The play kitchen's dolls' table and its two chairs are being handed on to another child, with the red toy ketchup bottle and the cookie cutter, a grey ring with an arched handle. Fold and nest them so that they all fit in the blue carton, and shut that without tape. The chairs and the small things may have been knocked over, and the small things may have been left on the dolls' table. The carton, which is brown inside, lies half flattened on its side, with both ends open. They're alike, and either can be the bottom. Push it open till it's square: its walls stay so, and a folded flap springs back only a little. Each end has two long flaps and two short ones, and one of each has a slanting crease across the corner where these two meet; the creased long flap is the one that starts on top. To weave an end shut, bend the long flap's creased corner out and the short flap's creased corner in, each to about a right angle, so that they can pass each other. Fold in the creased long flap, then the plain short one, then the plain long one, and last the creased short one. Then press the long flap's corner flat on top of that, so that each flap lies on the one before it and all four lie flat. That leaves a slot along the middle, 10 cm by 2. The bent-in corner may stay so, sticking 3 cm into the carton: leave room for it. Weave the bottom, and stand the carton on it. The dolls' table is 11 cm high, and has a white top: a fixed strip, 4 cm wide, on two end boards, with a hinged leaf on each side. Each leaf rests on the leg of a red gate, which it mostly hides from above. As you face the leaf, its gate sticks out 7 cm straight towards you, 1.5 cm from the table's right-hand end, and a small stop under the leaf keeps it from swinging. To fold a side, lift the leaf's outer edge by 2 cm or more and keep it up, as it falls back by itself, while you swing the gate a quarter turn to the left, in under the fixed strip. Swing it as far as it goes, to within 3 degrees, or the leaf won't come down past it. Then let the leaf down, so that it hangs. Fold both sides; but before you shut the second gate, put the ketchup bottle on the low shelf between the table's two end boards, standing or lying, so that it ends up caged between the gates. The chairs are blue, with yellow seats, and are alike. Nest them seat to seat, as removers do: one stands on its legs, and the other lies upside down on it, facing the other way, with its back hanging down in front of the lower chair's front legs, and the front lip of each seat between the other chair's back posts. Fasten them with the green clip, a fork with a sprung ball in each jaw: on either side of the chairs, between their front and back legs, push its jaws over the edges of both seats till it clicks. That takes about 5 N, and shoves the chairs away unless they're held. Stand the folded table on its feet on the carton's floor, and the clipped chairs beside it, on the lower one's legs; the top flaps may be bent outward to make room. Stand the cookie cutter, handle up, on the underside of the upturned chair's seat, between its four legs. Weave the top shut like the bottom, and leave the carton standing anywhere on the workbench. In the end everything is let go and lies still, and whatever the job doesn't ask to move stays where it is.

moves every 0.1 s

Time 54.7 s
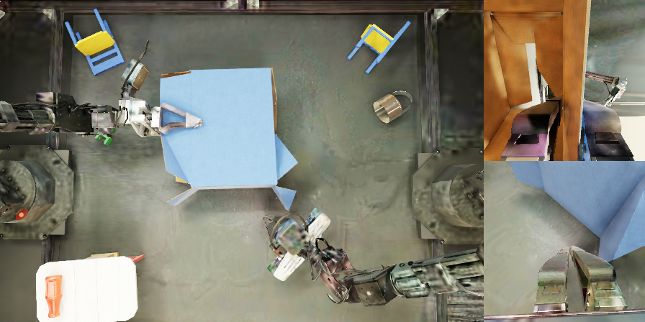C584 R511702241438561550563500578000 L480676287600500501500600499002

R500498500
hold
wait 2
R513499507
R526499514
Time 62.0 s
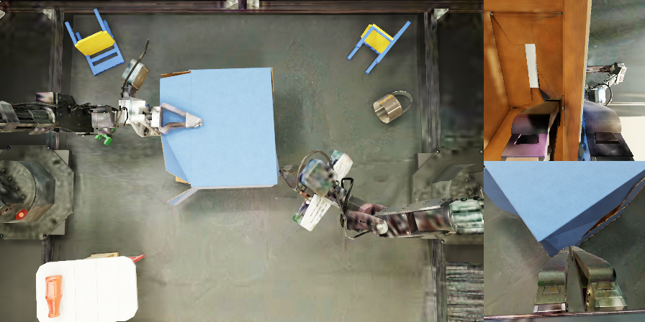C584 R518688265432559543554500584000 L480676287600500501500600499002

R494504497
R497502498
hold
hold
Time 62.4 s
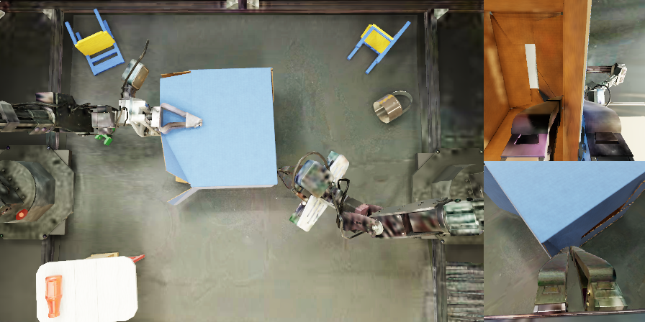C584 R517689265432559543553500585000 L480676287600500501500600499002

hold
hold
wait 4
R514497500500501500500
R529495500500502500500
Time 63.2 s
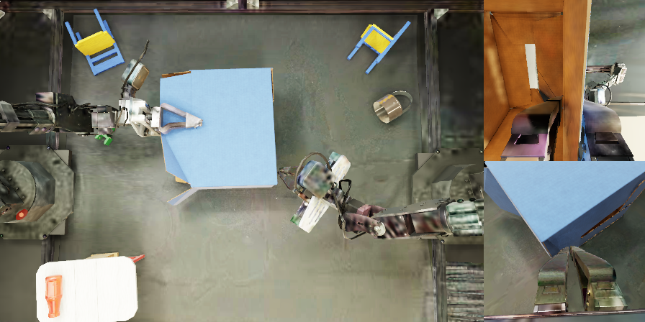C584 R518688265431558543554501584000 L480676287600500501500600499002

R533497501
R534492507499508498500
R536486513497515497500
R529488511497513498500
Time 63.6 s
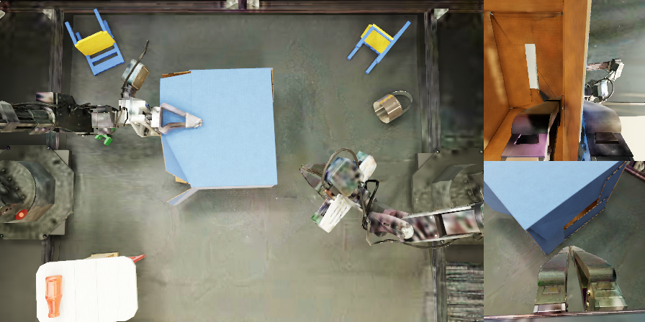C584 R528682266435559548561503579000 L480676287600500501500600499002

R529487511495515498500
R532484513495518497500
R524488510496514498500
R522485509496514499500 L500484501504500496498
